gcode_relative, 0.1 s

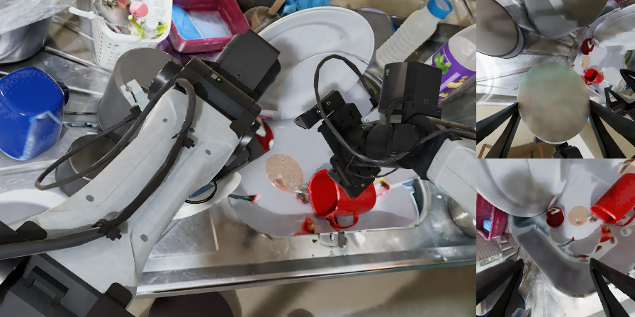R 341 -278 94, 49 -1 -87, -69 -61 -39, 97. L 271 -45 138, 19 -34 -92, 38 -84 39, 98. Camera 2 203 695, 42 -45 -79, -21 -89 40

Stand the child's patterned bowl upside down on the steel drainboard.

T1 G91 G1 X5.1 Y-15.9 Z-14.2 A-2.6 B3.2 C-4.8 S97.8
T2 G91 G1 X-2.5 Y-3.3 Z-1.9 A1.8 B-5.8 C-3.1 S57.0
